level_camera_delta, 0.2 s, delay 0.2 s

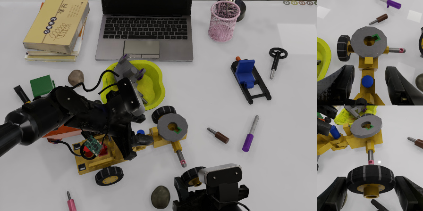R 81 665 258, -36 52 77, 93 23 29, 63. L -36 625 362, 65 72 22, 31 1 -95, 41. Camera 726, 0 83 56, 100 0 0

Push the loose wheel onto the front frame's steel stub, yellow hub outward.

R493506508501499502459 L500500502502499501499
